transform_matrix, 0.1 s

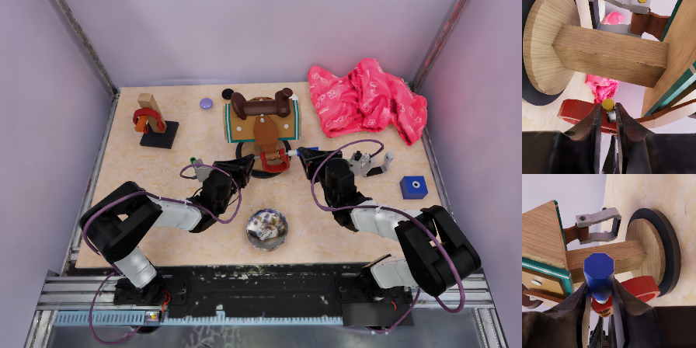R 357 -130 145, 94 20 -27, -25 -11 -96, 22. L 353 33 121, 94 -25 -25, 26 2 97, 12. Camera -161 -26 951, 49 2 -87, 0 -100 -3
right matrix: 0.219 -0.250 0.943 0.357 -0.974 -0.111 0.197 -0.130 0.056 -0.962 -0.268 0.145; gripper: 0.022
left matrix: 0.236 0.260 0.936 0.353 0.968 0.017 -0.249 0.033 -0.081 0.965 -0.248 0.121; gripper: 0.012

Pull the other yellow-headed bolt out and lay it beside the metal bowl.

right matrix: 0.216 -0.256 0.942 0.356 -0.975 -0.105 0.195 -0.131 0.049 -0.961 -0.273 0.142; gripper: 0.007
left matrix: 0.237 0.259 0.936 0.353 0.968 0.018 -0.250 0.033 -0.082 0.966 -0.247 0.121; gripper: 0.000
